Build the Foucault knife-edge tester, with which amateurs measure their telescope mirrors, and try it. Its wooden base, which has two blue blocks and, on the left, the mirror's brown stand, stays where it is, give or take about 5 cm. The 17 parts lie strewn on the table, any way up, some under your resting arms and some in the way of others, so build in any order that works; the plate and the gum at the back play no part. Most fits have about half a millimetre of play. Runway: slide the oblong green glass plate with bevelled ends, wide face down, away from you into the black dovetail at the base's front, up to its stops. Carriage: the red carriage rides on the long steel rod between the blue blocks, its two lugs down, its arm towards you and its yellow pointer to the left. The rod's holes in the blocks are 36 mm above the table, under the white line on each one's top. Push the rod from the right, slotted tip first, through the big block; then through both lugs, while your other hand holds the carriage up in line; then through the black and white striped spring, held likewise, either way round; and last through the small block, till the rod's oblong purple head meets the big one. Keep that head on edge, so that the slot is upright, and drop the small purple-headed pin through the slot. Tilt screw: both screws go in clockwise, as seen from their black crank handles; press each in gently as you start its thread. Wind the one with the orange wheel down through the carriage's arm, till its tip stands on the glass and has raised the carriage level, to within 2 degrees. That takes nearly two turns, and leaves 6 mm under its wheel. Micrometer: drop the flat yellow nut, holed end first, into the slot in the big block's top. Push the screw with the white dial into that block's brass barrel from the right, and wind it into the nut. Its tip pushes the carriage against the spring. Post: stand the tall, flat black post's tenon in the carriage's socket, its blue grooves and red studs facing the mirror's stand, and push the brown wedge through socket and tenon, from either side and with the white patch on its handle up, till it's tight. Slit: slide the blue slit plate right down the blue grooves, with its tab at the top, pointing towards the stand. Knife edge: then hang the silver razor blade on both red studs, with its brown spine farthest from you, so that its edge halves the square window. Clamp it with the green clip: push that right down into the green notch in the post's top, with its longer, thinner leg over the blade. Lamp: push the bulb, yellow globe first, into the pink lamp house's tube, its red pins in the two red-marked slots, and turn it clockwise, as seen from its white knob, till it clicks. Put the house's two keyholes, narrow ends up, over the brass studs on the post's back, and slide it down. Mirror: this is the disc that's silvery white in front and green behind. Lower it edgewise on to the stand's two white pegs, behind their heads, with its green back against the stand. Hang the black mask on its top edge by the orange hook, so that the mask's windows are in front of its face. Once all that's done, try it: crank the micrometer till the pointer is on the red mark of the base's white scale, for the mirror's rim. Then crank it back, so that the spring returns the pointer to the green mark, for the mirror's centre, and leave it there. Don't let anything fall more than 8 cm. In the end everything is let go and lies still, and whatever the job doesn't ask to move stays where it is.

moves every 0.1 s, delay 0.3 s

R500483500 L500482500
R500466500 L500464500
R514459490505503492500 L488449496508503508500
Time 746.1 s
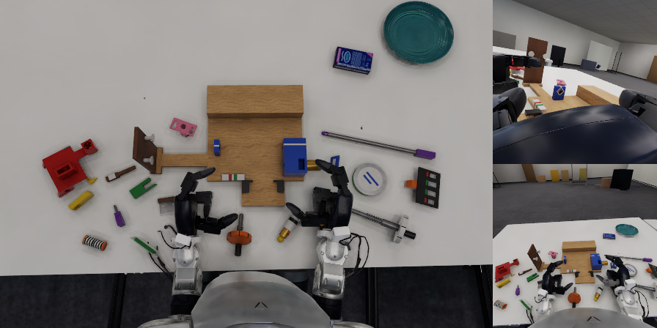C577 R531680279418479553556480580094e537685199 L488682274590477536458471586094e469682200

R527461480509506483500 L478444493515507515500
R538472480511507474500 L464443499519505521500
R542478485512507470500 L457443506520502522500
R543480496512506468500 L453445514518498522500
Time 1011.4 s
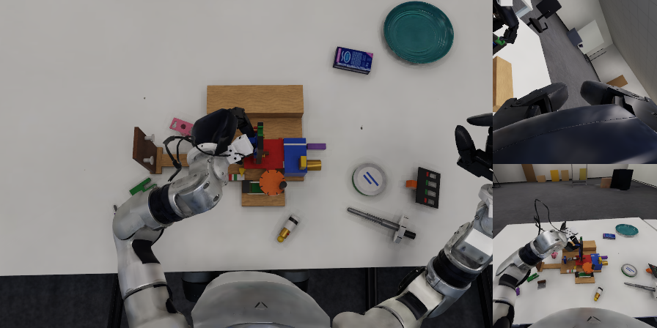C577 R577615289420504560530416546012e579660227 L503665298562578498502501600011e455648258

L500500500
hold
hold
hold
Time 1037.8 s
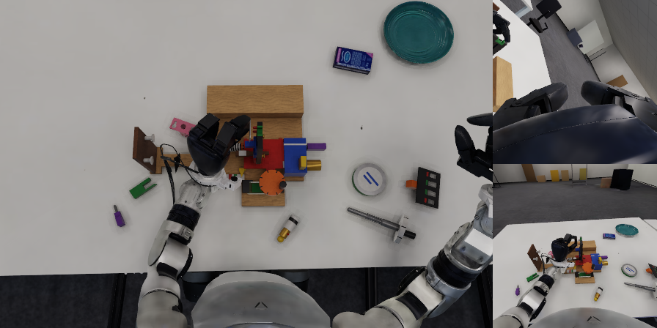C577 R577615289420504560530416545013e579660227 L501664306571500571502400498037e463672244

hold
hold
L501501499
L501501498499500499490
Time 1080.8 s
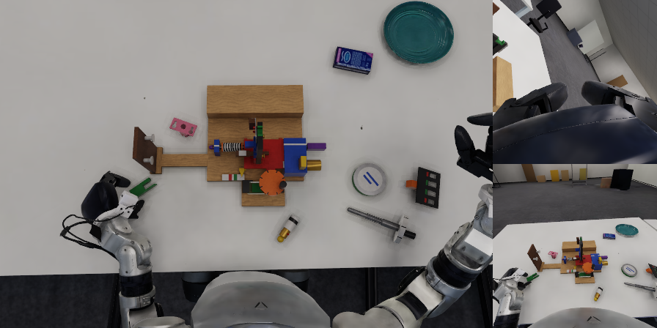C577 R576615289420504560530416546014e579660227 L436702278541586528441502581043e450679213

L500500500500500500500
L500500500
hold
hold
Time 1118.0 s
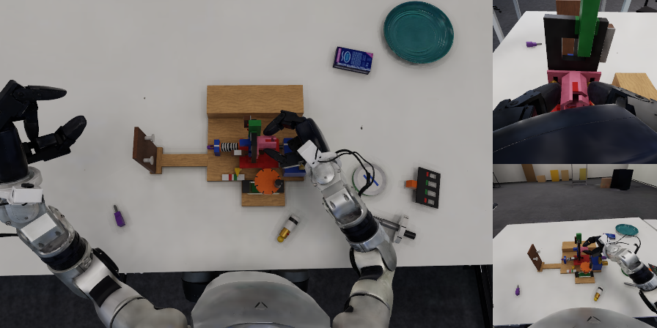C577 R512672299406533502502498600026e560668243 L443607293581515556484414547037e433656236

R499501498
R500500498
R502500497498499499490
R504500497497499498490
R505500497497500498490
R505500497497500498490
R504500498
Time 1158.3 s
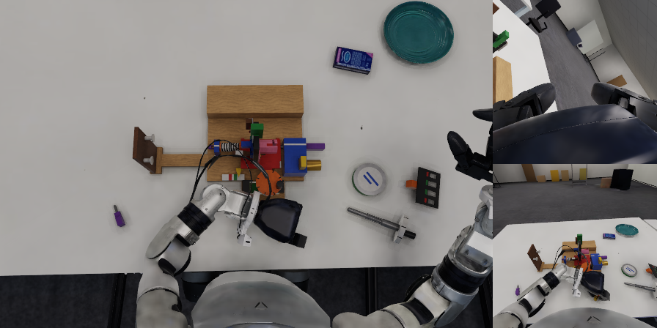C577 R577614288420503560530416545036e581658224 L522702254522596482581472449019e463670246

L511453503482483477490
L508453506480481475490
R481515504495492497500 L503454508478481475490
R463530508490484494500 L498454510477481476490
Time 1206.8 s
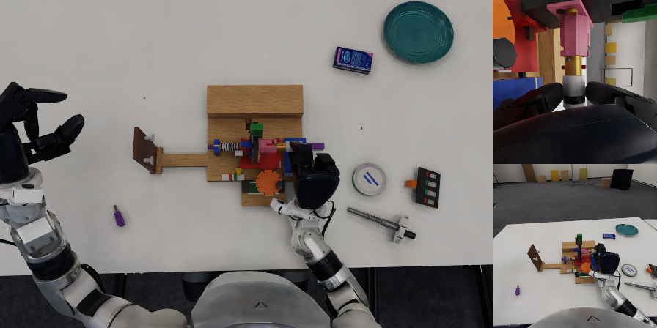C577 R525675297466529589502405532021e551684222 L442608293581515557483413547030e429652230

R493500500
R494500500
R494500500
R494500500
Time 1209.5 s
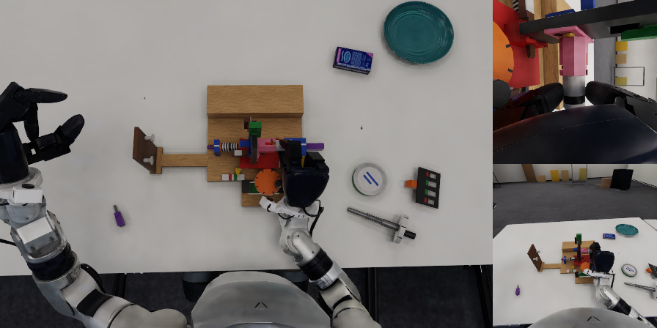C577 R520675298467539586502409542021e547684224 L442608293581515557483413547030e429652230

R499502498476500500490
R499502498475500500490
R500502498475500500490
R500503498475500500490
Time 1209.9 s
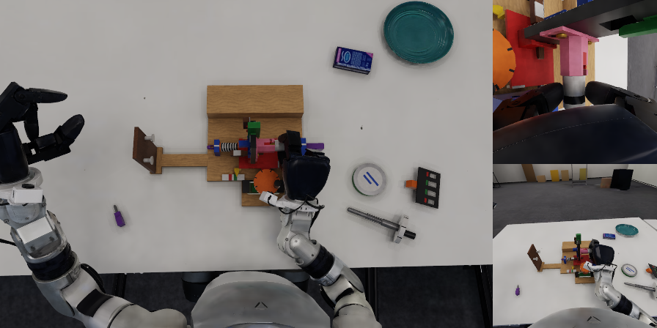C577 R520674298466562571502425566021e548682229 L442608293581515557483413547030e429652230

R500502498476500501490
R500502499476500501490
R500502499476500501490
R500502499475500500490e495485517
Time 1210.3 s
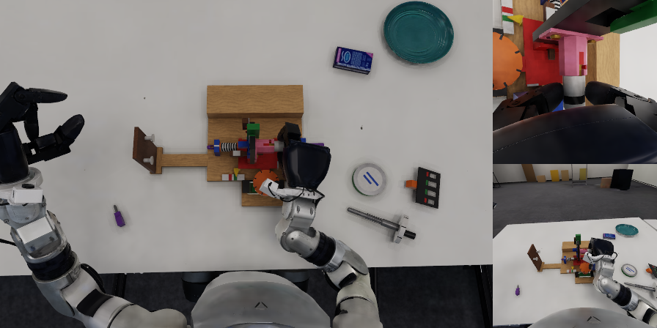C577 R519675298465580549502448585021e549677238 L442608293581515557483413547030e429652230

R500502499475501501490e494485516
R501501500475501501490
R500501499483500501490
R500502499491500502490
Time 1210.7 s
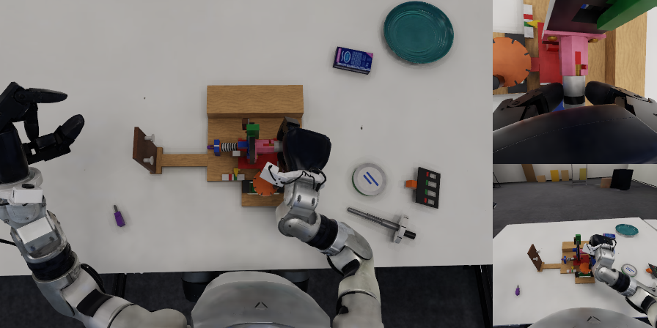C577 R519675298465590526502473596021e550671245 L442608293581515557483413547030e429652230

R500501499496501503490
R500501500497501503490
R500501500498501503490
R500500500498501503490
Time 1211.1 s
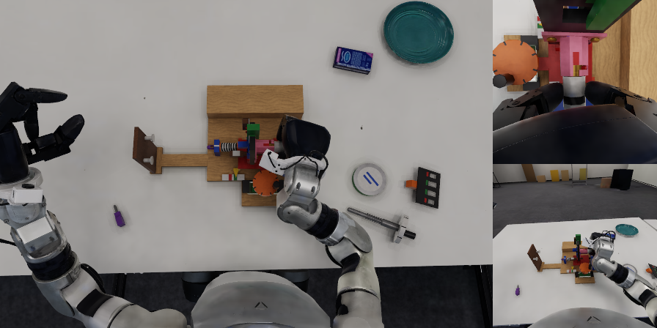C577 R519675298466594511502489599021e548667249 L442608293581515557483413547030e429652230

R500500499
hold
hold
hold
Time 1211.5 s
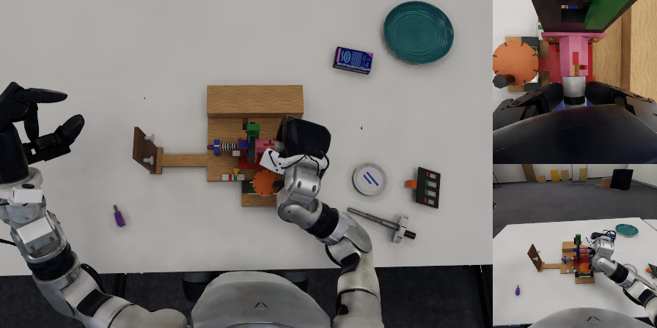C577 R519675298465593510502490599021e548667249 L442608293581515557483413547030e429652230

hold
R500500500503500500490
R500499500506500500490
R500499500505500500521
R500499500503500499521
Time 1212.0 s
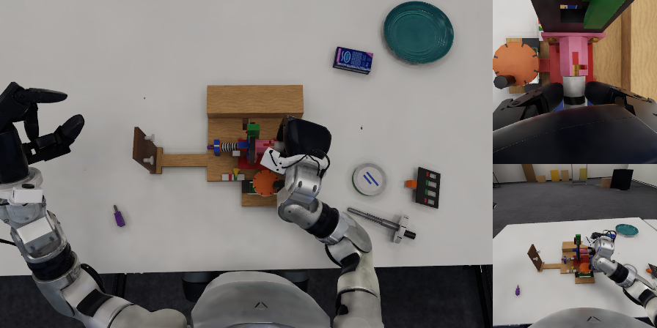C577 R519675298464593510503491600021e548667249 L442608293581515557483413547030e429652230

R500499500502500499513
R501498502503500498510
R502497503503500498508
R502496503503500499506
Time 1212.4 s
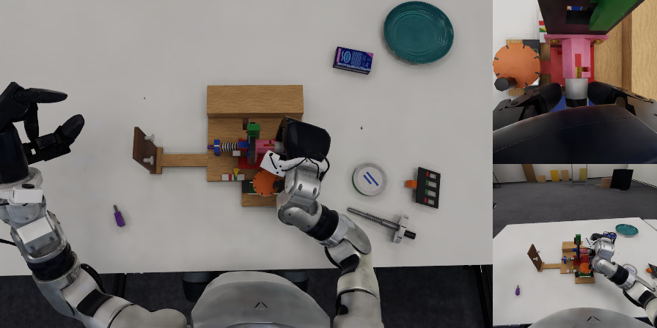C577 R519675297463592511503489599025e548668248 L442608293581515557483413547030e429652230

R502497502503501499506
R501497501502501500505
R501498501501501500505
R500499500500500500505
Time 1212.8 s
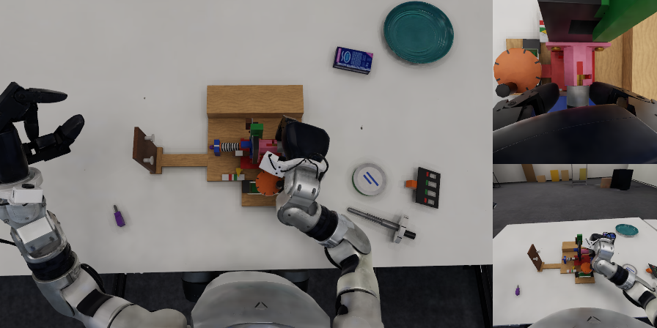C577 R518675297463592511502488599030e548668248 L442608293581515557483413547030e429652230

R500500500500500500505
R500499500500500500505
R511496501500500500505
R523493501500500500505
R535484506500499505505
R540477511500498510505
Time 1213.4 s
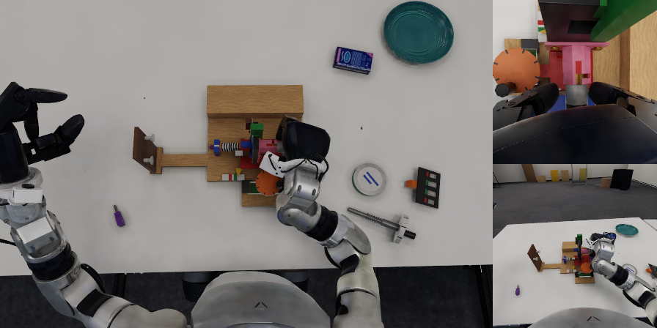C577 R519675297464592513502487599031e549668248 L442608293581515557483413547030e429652230

R545465515504496518500
R548456517509495524500
R548446514517494527500
R548441510524494528500
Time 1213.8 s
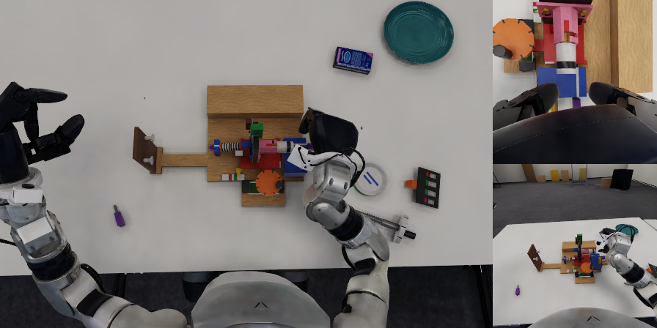C577 R532669300459590514503486599031e557666246 L442608293581515557483413547030e429652230

R547439502529496526500
R546438495532497525500
R545438486534498522500
R545439479535499520500
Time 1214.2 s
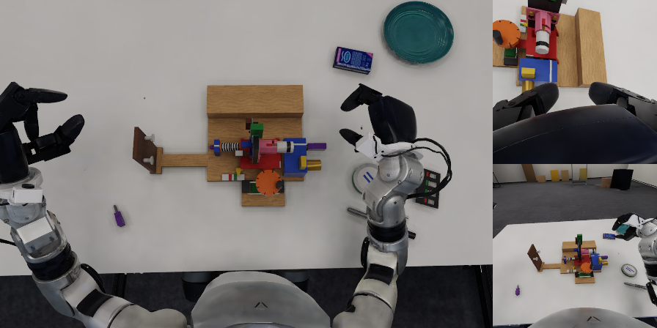C577 R549651305435570529505466594031e564664243 L442608293581515557483413547030e429652230

R543443471534501517500
R541447465533501515500
R532458465528501512500
R526466468524500509500
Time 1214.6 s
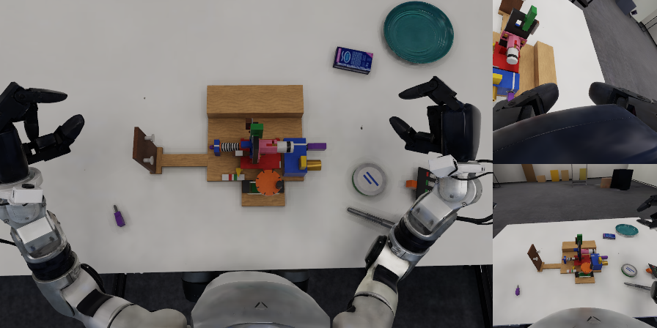C577 R565630301421534551518434573031e567664241 L442608293581515557483413547030e429652230

R513479479515499505500
R503490490507498501500
R498496497502498500500
R496498499
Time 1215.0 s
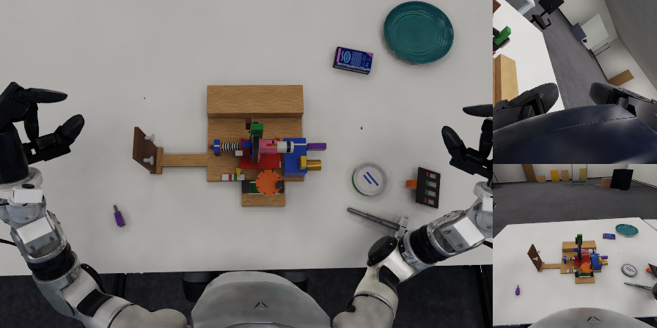C577 R576616290421506561531418548031e567664240 L442608293581515557483413547030e429652230

R496498499
R496498499
R497498499
R498499500
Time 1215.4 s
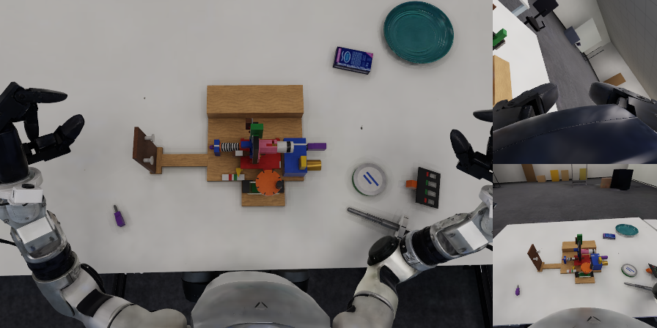C577 R577615289421503561532417545031e568664240 L442608293581515557483413547030e429652230

R498500500
hold
hold
hold
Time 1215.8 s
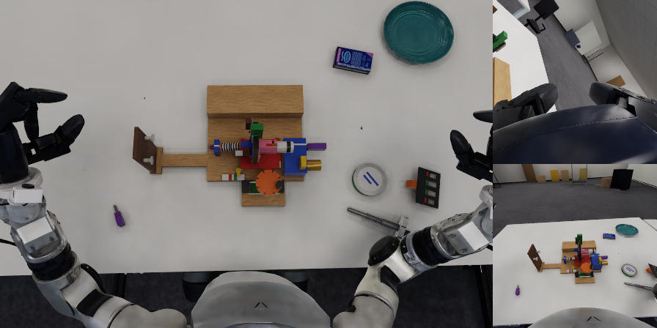C577 R577614288420502560531416545031e568664240 L442608293581515557483413547030e429652230

L490518507497490507496
L481537514493480514500
L475550515492474522500
L475551511493474526500
L476550504494477530500
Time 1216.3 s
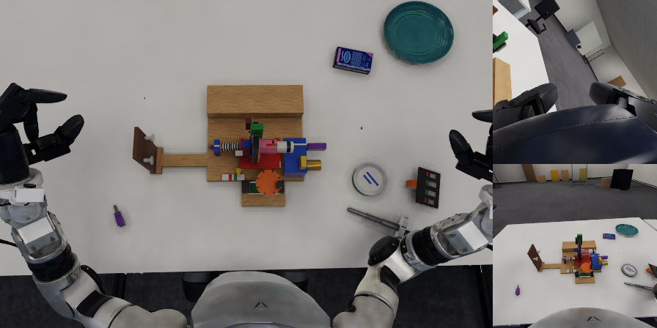C577 R577614288420502560531416545031e568664240 L440612295577519561483414548030e429653229

L477549500494479532500
L480548495494483534500
L483547491494486535500
L488547486493491537500
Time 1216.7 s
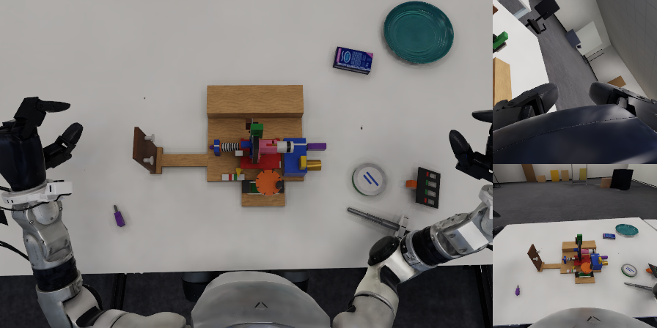C577 R577614288420502560531416545031e568664240 L432630298550542576491416553030e428655222

L491546483493494538500
L495546479492500538500
L499545477491503538500
L504546472489508536500
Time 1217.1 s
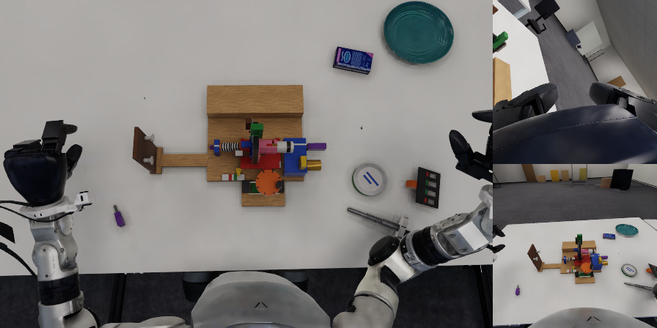C577 R577614288420502560531416545031e568664240 L424651294509564576518424562030e427656212

L507546469489511535500
L510547464487516533500
L513547462486519531500
L515545458485521526500
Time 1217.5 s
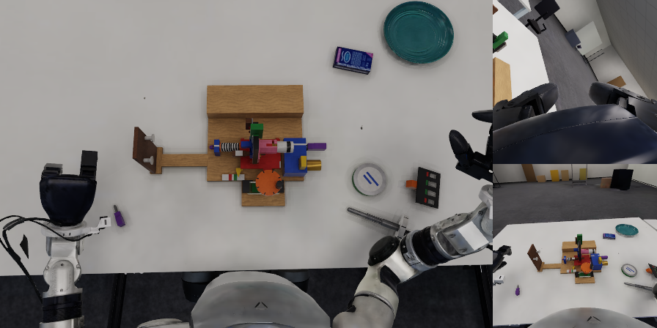C577 R577614288420502560531416545031e568664240 L424670285482572567550448569030e428654204

L516543456485522523500
L514535460487519517500
L512527466489516513500
L506522480493510508500
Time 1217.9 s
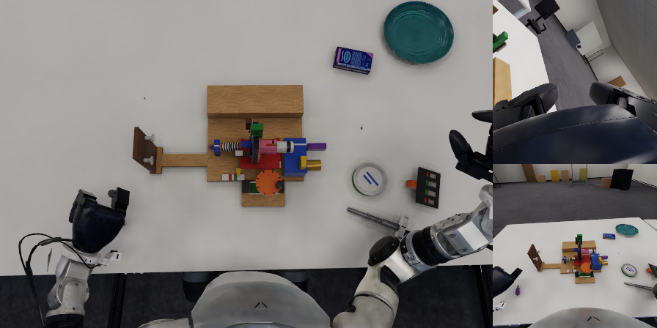C577 R577614288420502560531416545031e568664240 L428687270471575560578483560030e428651196

L501520492495507505500
L498514497497502502500
L497509495
L499505495
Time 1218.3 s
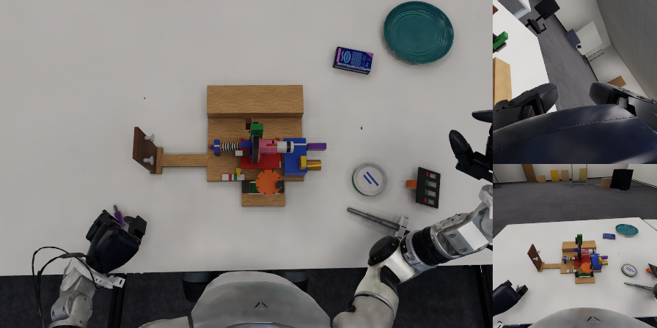C577 R577614288420502560531416545031e568664240 L431696260470577557589502545030e428648194

L498503496
L498503496
L498503496
L499502497
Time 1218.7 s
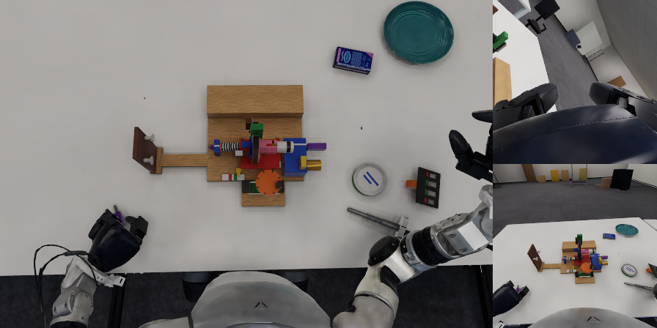C577 R577614288420502560531416545031e568664240 L431698260470577556590503544030e428649195

hold
hold
hold
hold
L499501502
